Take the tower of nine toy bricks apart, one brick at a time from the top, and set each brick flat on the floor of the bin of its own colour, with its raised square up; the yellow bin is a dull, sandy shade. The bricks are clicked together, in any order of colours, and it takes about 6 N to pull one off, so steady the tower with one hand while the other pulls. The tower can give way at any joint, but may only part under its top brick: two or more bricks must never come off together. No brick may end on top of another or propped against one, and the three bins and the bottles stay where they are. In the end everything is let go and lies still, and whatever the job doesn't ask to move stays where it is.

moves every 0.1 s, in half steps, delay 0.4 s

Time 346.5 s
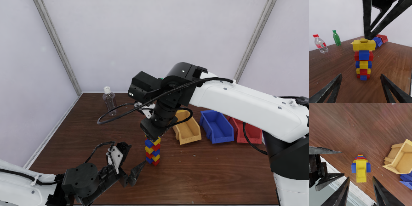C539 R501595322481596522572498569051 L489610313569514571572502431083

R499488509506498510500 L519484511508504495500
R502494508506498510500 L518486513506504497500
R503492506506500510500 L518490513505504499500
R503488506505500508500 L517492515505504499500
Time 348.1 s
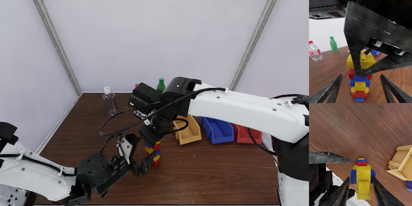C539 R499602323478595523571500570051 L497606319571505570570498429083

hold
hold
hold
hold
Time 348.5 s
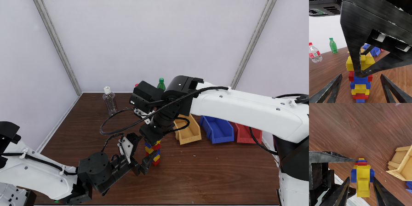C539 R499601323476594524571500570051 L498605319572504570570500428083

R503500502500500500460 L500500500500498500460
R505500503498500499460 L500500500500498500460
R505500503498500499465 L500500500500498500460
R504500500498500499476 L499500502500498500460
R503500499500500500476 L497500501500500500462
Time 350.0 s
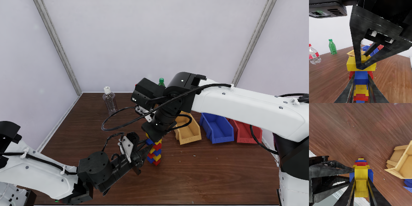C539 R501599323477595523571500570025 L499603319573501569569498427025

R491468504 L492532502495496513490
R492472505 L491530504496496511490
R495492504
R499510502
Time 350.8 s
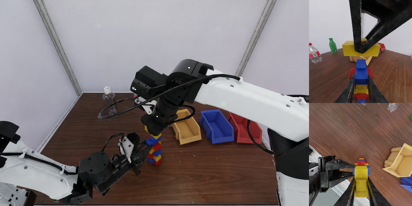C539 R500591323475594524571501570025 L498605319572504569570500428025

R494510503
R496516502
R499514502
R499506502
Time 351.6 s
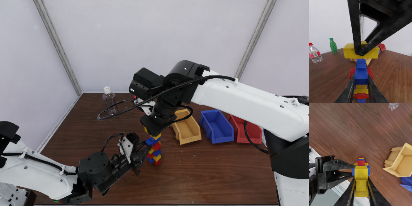C539 R500593323476594523571501570025 L498605319572504570570500428025

R532498524503488499490 L501500498500500500540
R549506543503476499490 L503498499500500500540
R561506554503464499490 L507486500500502496510
R553494557503454506490 L508480498502504492506
R542490555505448512490 L508480498502504492500
R533500550505444512490 L512486500502504492500
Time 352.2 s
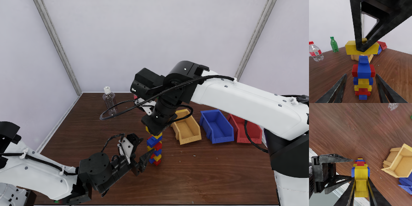C539 R502595326479595523570498572025 L497607320570506571571501429063

R530508548506440510490 L516492505502502492500
R527510549506440510490 L519498507502502492500
R527510549506440510490 L523500509501502494500
R527512549504440509490 L522494510502502492500
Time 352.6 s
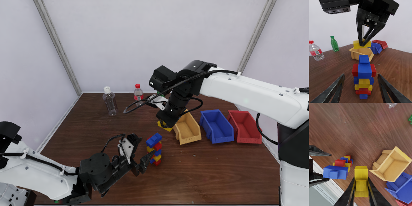C539 R513599337480596520558496581025 L497607320570507571571502430071

R528520547503440506490 L521490512503502490500
R528530547501438505490 L520492514503502490500
R525540547500438504490 L520496514503502490500
R523540551500440504490 L516490509503502490500
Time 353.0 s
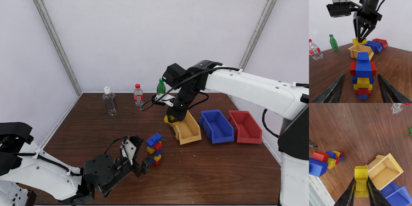C539 R520602347475596516537494593025 L498610320570508571571502430071

R520530549500442504490 L513482505503502490500
R510514529500454507490 L510476503503502490500
R506508513498462508490 L510476503503502490500
R505508503494468506490 L510476503503502490500
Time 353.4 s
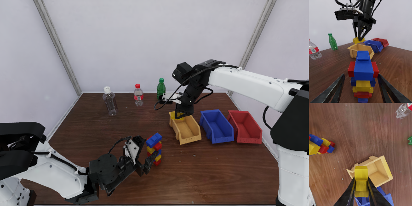C539 R528607357473596511514493599025 L500613322570508571571502430071

R502506504494472506490 L510478503502502492500
R505510508494476506490 L508482502502502492500
R509512505492478505490 L504490500
R508508502491480507490 L502494501
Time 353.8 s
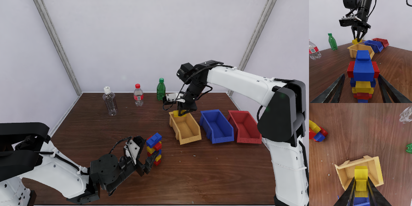C539 R532611364472596508495490599025 L501613322570507571571502430071

R501504498491484507490 L500500500
R500504496491486507490
R499504495491488507490
R499504497491486507490 L500504500
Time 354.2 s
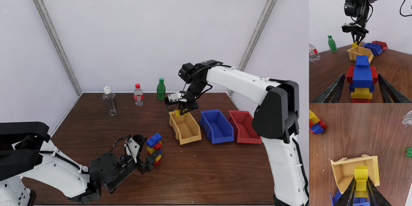C539 R534612367472596506485490598025 L502611323571504571571500429071

R501506498491488507490
R502506497491488507490
R499504490491492507490
R494500487490494508490
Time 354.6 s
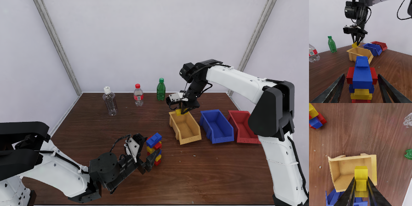C539 R536613370472596504479490597025 L502610323571503570571499429071

R490498485490496508490
R489498487490498508490
R489500487490498508490
R491500488491498507490
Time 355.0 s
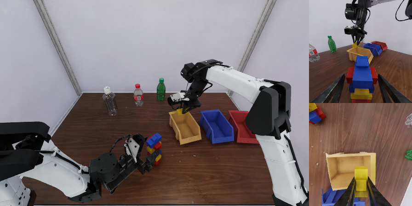C539 R537614371473596503475490596025 L502610323571503570571499429071

R493500489491498507490
R495500492495500504490
R497498494
R499500497
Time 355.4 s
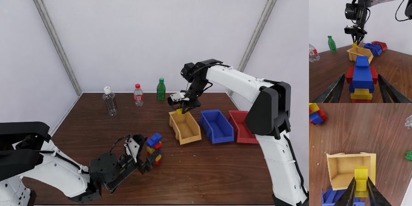C539 R537614371472596502474490596025 L502610323571503570571499429071

hold
hold
hold
R501518498500500500509
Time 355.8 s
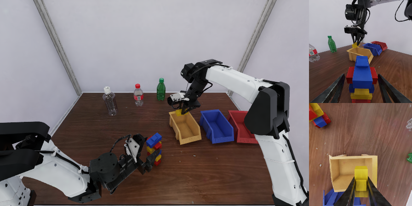C539 R536614370469595499474492596025 L502610323571503570571499429071

R498538499
R496560500501498503500
R490562508506498506500
R487554513510498506500
R485540517514498508500
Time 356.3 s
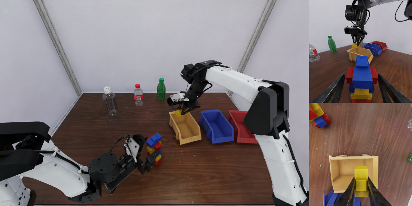C539 R536616369470595497474494596026 L502610323571503570571499429071

R486516520516498509500
R487506518514498508500
R485498517512498507500
R487502513510498506500
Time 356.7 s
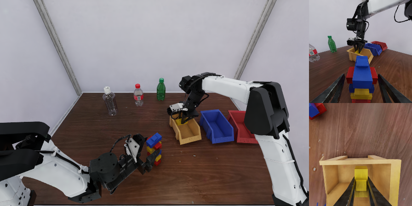C539 R537630367472596493474499596026 L502610323571503570571499429071

R490508508509498505500
R492514505507498504500
R492506505507498504500
R491502507507498504500
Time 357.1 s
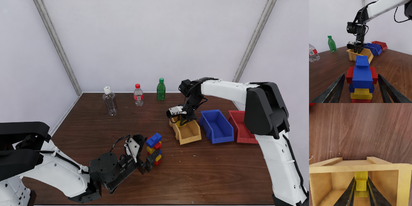C539 R536634369470595496474496596026 L502610323571503570571500429071

R491502507507498504500
R492506505505498503500
R494510506
R492508505
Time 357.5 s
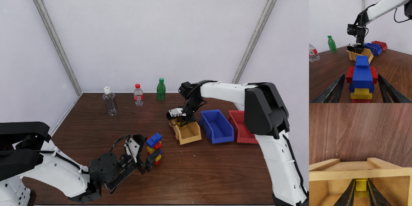C539 R536637369470595497474495596026 L502610323571504570571500429071

R494506503
R496506500
R497504501
R496504500
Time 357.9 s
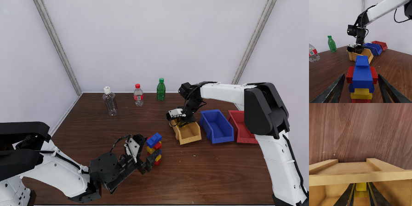C539 R536638369469595498474494596026 L502610323571504570571500429071

R496502500
hold
hold
hold
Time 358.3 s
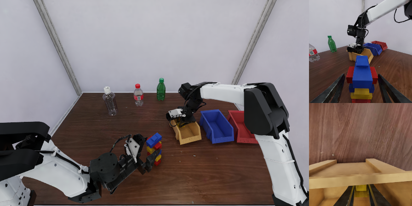C539 R536639370468595498474493596026 L502610323571504570571500429071

hold
R500500500500500500514
R500498500500500500505
R501490503502500501500
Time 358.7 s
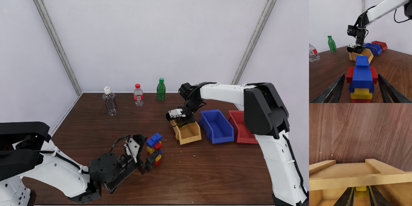C539 R536639370468595499473492596026 L502610323571504570571500429071

R499480506503500502495
R497456510510500503500
R494432510515500506500
R498402499515500506500
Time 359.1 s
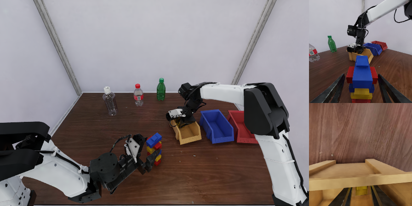C539 R535639370468595499473492596034 L502610323571504570571500429071

R504372486513502505500
R504356470510500506500
R503358455505498503500
R489376447501494503500
R476392442497488505500
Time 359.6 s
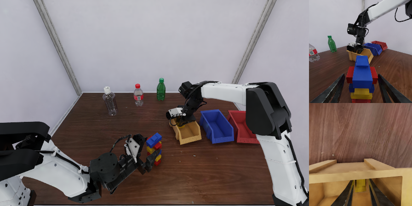C539 R535635370467594501473489596031 L502610323571504570571500429071

R462410431492484505500
R453418426490480506500
R450420424491478507500
R447424425490476508500
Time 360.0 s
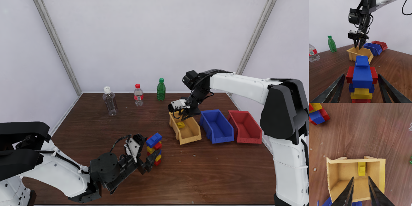C539 R535619366465594503472486595031 L502610323571504570571500429071

R448434423489476507500
R450438424487476506500
R448448423485476505500
R449460421482474503500
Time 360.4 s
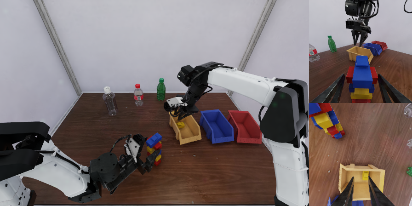C539 R527610356463593495463489592031 L502610323571504570571500429071

R451468422483474501500
R450468419485474505500
R453468419489476507500
R455468422491478511500
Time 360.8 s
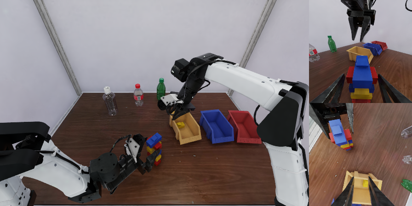C539 R518599347459590488452489587031 L502610323571504570571500429071

R466474447495484509500
R472478460495488509500
R476480470498490508500
R478492471495490504500
